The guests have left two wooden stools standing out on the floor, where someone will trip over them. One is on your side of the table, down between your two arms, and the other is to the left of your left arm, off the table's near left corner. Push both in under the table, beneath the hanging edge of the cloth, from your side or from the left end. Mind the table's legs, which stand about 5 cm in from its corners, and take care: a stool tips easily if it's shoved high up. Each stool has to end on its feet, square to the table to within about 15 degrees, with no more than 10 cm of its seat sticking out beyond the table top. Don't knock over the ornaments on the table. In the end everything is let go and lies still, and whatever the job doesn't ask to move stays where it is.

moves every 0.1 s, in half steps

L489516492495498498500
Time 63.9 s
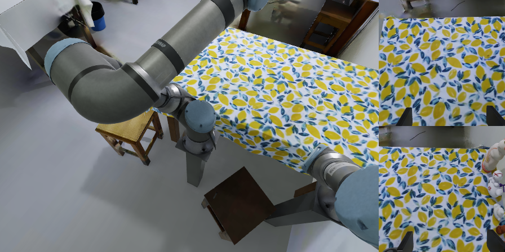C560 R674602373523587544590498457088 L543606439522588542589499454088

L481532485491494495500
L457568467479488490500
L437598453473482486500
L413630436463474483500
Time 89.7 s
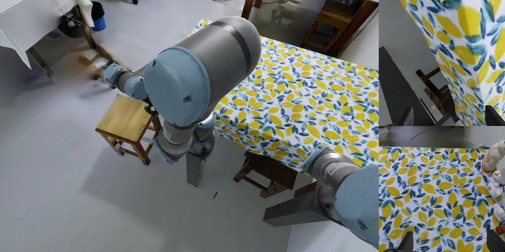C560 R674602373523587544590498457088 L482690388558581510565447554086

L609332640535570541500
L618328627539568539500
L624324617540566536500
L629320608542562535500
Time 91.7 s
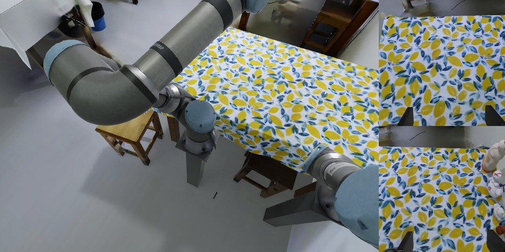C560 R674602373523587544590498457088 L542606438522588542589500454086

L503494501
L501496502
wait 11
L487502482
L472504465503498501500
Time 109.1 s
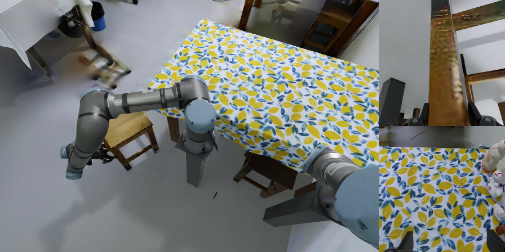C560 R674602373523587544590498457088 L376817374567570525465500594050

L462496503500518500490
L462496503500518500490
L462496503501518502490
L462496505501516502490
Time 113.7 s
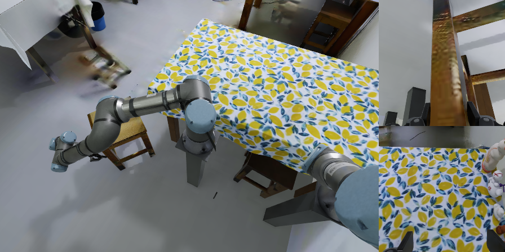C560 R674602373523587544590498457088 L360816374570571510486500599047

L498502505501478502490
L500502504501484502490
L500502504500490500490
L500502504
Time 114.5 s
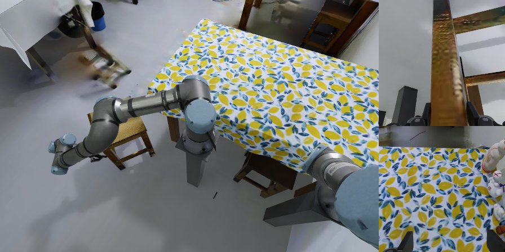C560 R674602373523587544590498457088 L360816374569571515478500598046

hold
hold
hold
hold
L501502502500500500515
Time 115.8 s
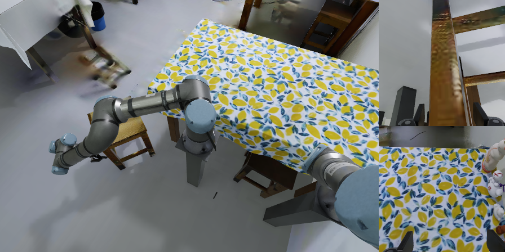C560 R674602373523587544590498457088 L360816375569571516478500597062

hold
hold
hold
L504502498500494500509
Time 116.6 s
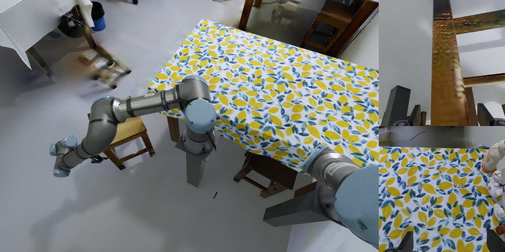C560 R674602373523587544590498457088 L361817374567571521470500595070

L520514499500466500494
L515512499500470500487
L513510500500476500487
L509506500500484500484
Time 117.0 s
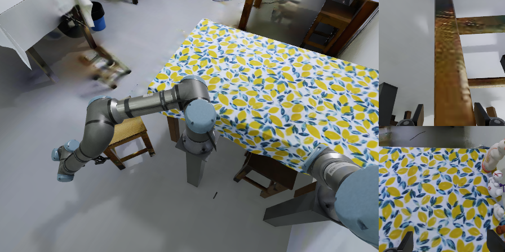C560 R674602373523587544590498457088 L363819374564571529459500591064

L504504500500490500486
L503502501500494500491
L502502499500496500493
L503502496
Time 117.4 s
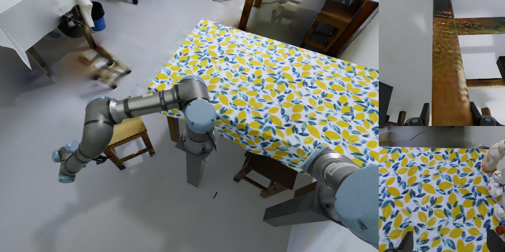C560 R674602373523587544590498457088 L364819375563571532455500589050

L503502496
L503502496
L503502496
L503502496
L503502496
L503502496
L503502496
L503502496499500498460
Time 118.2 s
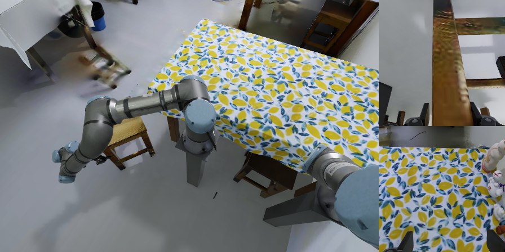C560 R674602373523587544590498457088 L364819375562571532454499589051

L504502498499500498460
L502502499499500498460
hold
L504504498499500498460
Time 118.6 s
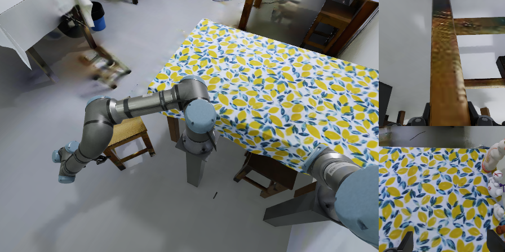C560 R674602373523587544590498457088 L364819375563571532454500589045

L504504498499500498460
L504504498500500500460
L502504499
L502504499
L502504499
L502504499
L502504499
L502504499
L502504499
L502504499
L502504499
L502504499
L502504499
L502504499
L502504499
L502504499
L502504499
L502504499
L502504499
L501504493
L499504489502502499490
L497504481
L495504476505502497490
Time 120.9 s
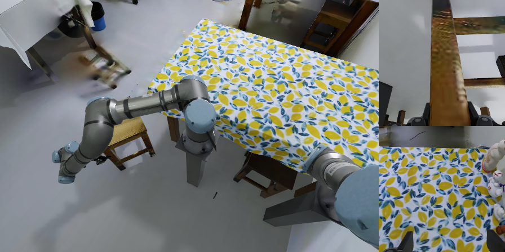C560 R674602373523587544590498457088 L363819374563571533454499589045

L495504471
L496504473505500497490
L497504477
L497504481504500498490
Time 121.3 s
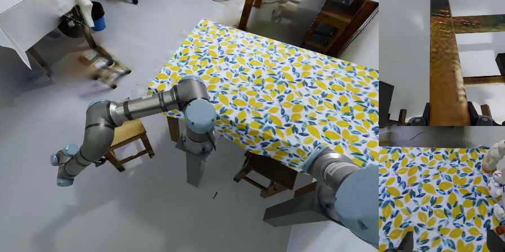C560 R674602373523587544590498457088 L363819371564569534455498589045

L498504487
L500504491
L501504493
L502504495
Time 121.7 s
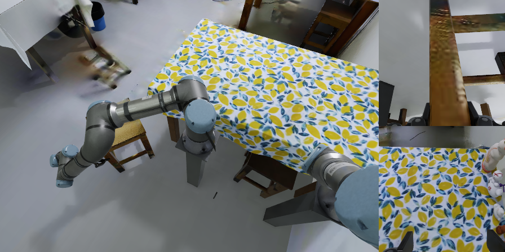C560 R674602373523587544590498457088 L362819370564569535455497589046

L502504495
L503504496
L503504496
L503504496
L503504496
L501504497
L501504497
L501504497
L503504496
L502506495
L501506493
L499508489
L500510487497502499490
L498510483497506499490
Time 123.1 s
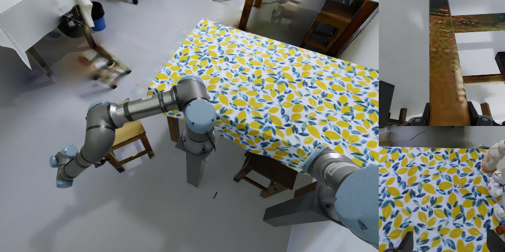C560 R674602373523587544590498457088 L362819370564569535455497589046

L499510480496510500490
L500510478496516500490
L503508479495518498490
L503508479496522500490
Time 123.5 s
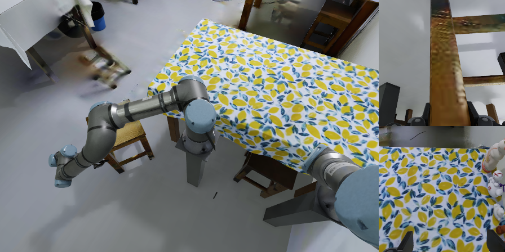C560 R674602373523587544590498457088 L361819368566569530459499591046

L504506480496522500490
L502506481497522499490
L502506481498522501490
L500504482498522501490
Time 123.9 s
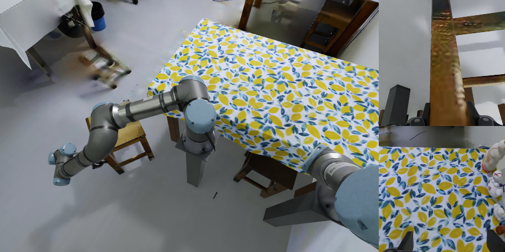C560 R674602373523587544590498457088 L361819366568570524467500594047

L500504482498522501490
L501504484500520500490
L502504486500518500490
L502504490500512500490
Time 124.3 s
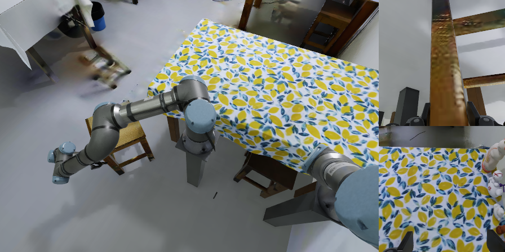C560 R674602373523587544590498457088 L361820364569570518475500597048

L503504492500508500490
L504504494
L503504496
L503504496
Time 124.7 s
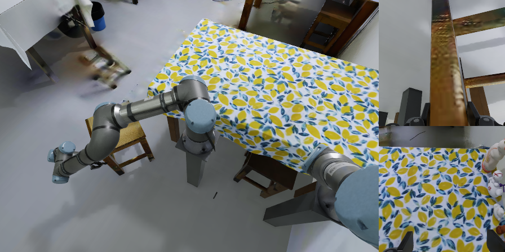C560 R674602373523587544590498457088 L361820364569570517477499597048

L504504498
L504504498
L504504498
L504504498
L504504498
L504504498
L504504498
L504504498
L504504498499502498523
L504504498499502498523
L504504498499502498523
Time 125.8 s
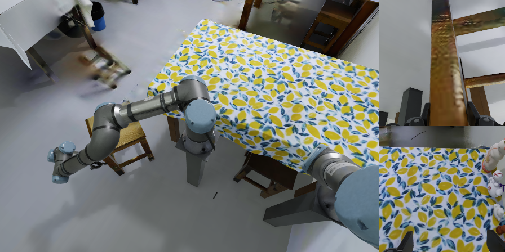C560 R674602373523587544590498457088 L361820364569570517477499597048

L504504498499502498523
L504504498500500500522
L504504500500500500506
L504504500
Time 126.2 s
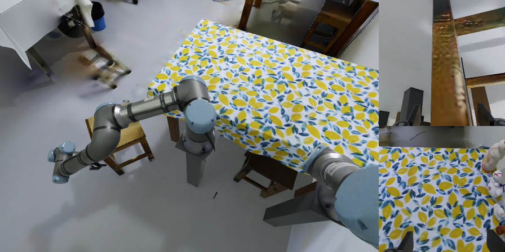C560 R674602373523587544590498457088 L361820363570570516478500597071

hold
hold
hold
hold
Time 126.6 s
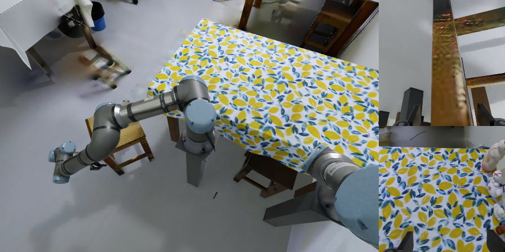C560 R674602373523587544590498457088 L361820363570570516477500597071

hold
hold
L498500501500492500517
L497500499500484500517
L498500496500468500517
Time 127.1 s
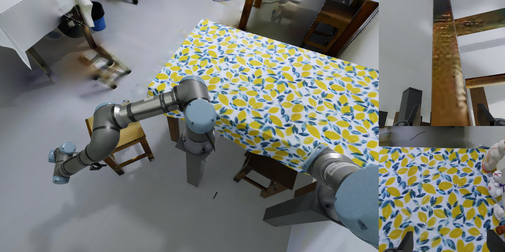C560 R674602373523587544590498457088 L361820363569570518475500597076

L497500495500454500517
L497500490500434500506
L498500487500418500500
L500500487500406500500
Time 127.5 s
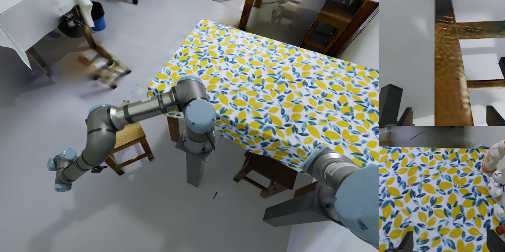C560 R674602373523587544590498457088 L361820362563570534452500588087

L503500487500398500500
L505498491500392500500
L506498495500390500500
L508496498500388500500
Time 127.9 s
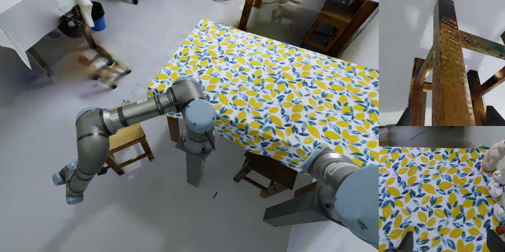C560 R674602373523587544590498457088 L361821361545571555423500564087

L509496500500388500500
L508496507500388500500
L509494513500390500500
L504494518500390500500
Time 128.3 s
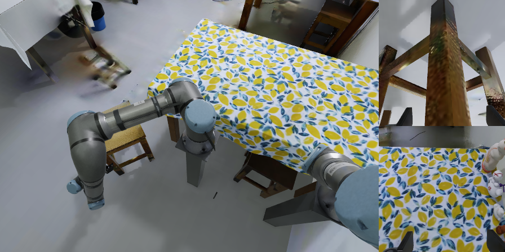C560 R674602373523587544590498457088 L362821362512571569401500516087

L502492521503392501500
L499492521503400501492
L496492520503408501492
L500498518502426499474
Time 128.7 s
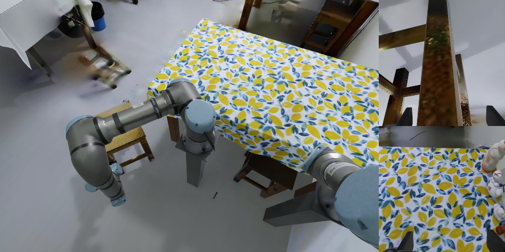C560 R674602373523587544590498457088 L361820363481571567403499474085

L501498515502440499474
L501500511502460499468
L504502507502474499471
L503502505502486499482
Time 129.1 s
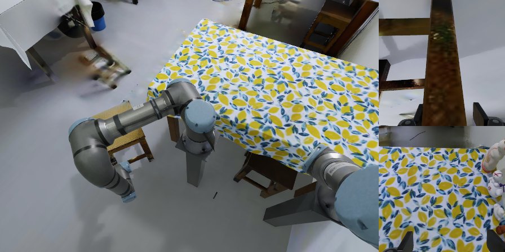C560 R674602373523587544590498457088 L361820364469571563410500455058

L503502505502494499489
L504502505
L504502505
L504502505
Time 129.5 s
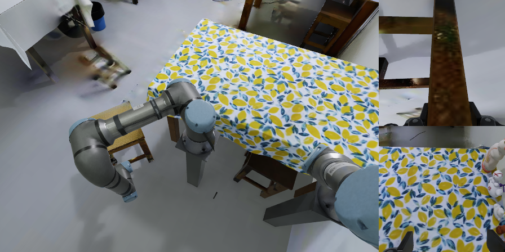C560 R674602373523587544590498457088 L361820365467571562411500454050

L504502503
L504504503
L504504503
L504504503
L504504503
L504504503500500500460
L504502503500500500460
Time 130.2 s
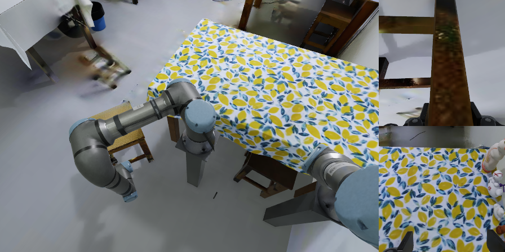C560 R674602373523587544590498457088 L361820365468571563411500454050

L501502502500500500460
hold
L501502502500500500460
L501502502500500500460
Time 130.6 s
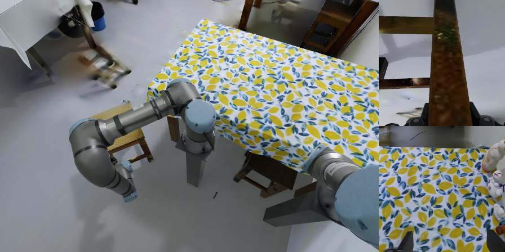C560 R674602373523587544590498457088 L361820365467571562411500454048

L503502501500500500460
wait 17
L500498504
L497492508500502500490
L494486514499504503490
L489482519499506503490
L485476523499510503490
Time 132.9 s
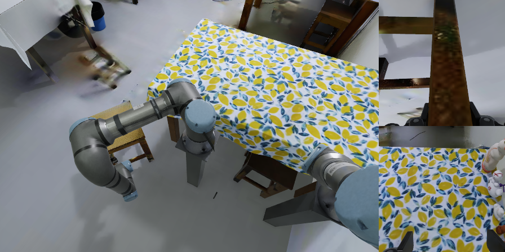C560 R674602373523587544590498457088 L361819366468571563411499455048

L479474521498510505490
L477478525498512505490
L475482526498512505490
L475486526500512504490
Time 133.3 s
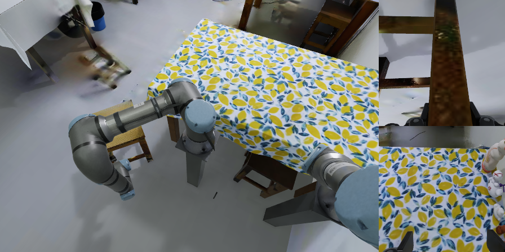C560 R674602373523587544590498457088 L359817369469571563409498459048

L476490528499512503490
L476492528499512503490
L474492528501512502490
L475492530501512502490
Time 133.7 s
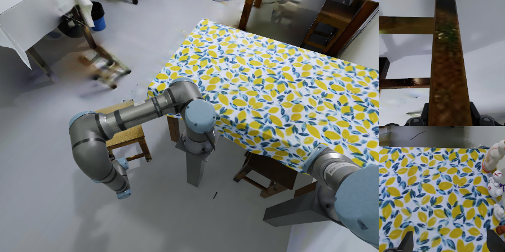C560 R674602373523587544590498457088 L358817372472571564407497463048

L474492528501512502490
L477492529501510502490
L477492529501510502490
L477492529501510502490
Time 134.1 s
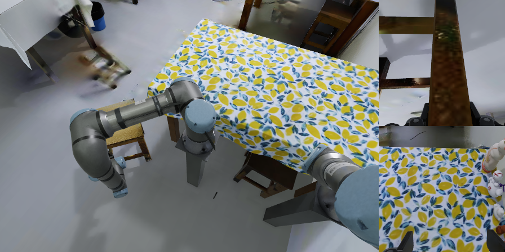C560 R674602373523587544590498457088 L355817375475571566406497467049

L477492529501510502490
L477492531501510502490
L477492531500510500490
L478492533500510500490
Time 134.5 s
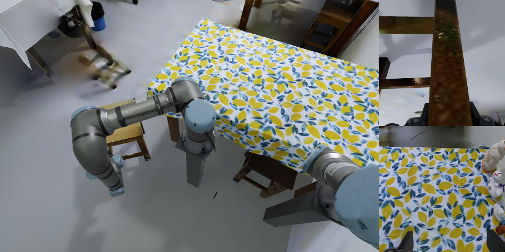C560 R674602373523587544590498457088 L353817378477571567404497471049

L480494532500508500490
L480494532499508503490
L479494530499508503490
L480494532499508503490
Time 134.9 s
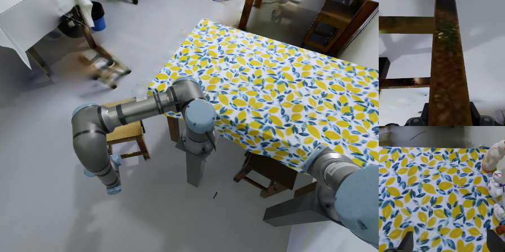C560 R674602373523587544590498457088 L351817382480571567403497474048

L482494531501510502490
L483496533500510500490
L485496534500510500490
L486496536500508500490
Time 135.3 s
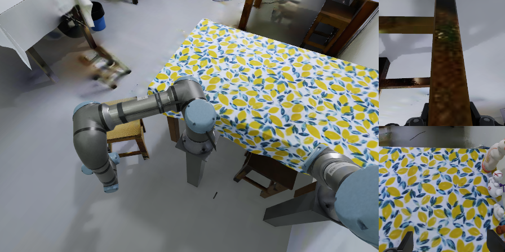C560 R674602373523587544590498457088 L350817386482571568403497478048

L488496535500508500490
L488498535500508500490
L488498535500508500490
L490498534500508500490
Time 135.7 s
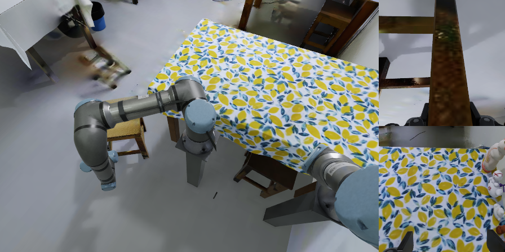C560 R674602373523587544590498457088 L348817390484571568402497481048

L491498536500508500490
L491498536500508500490
L491498536500510500490
L493498535502510499490
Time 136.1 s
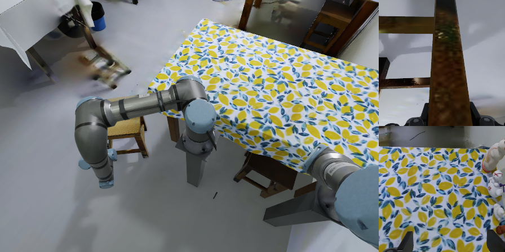C560 R674602373523587544590498457088 L347817394487571569401497484049

L493498535503510501490
L493498537503508501490
L493496537501508502490
L494496538500508500490
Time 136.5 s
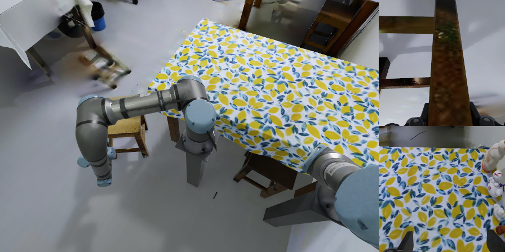C560 R674602373523587544590498457088 L347817397489571570401497487048

L496496538500508500490
L496498538500508500490
L497498535500508500490
L498498537500508500490
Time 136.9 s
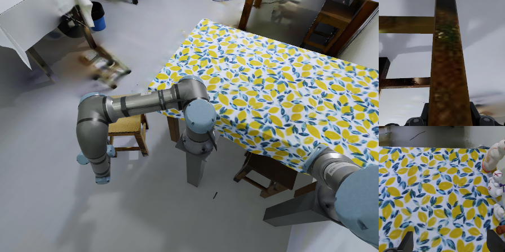C560 R674602373523587544590498457088 L347817401491571570400497491048

L498498537500508500490
L498498537500508500490
L498498537500508500490
L500498536500508500490
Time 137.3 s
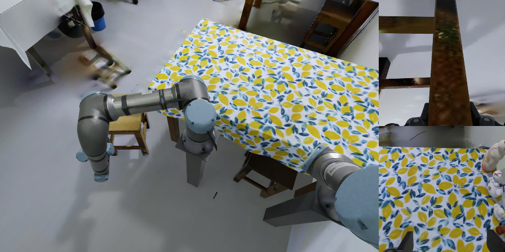C560 R674602373523587544590498457088 L347817405493571570400497494049

L500498536500508500490
L502498537500506500490
L502498537501506502490
L502498537503506501490
